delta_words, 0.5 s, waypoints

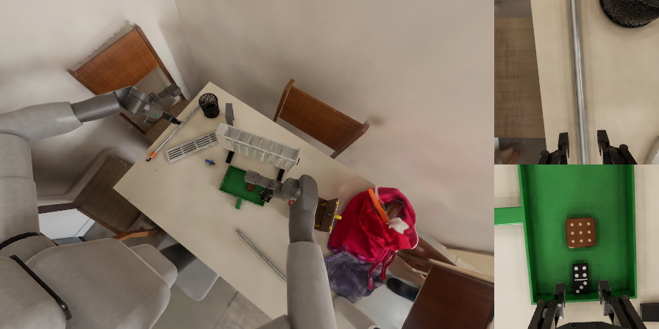R 71 812 105, -32 94 12, 36 0 93, 35. L -340 809 445, 19 95 25, 80 0 -59, 30. Camera 871, 0 96 27, 100 0 0

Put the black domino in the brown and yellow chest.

R right 1 down 40 tipaway 1 ccw 1 close 1 L close 1
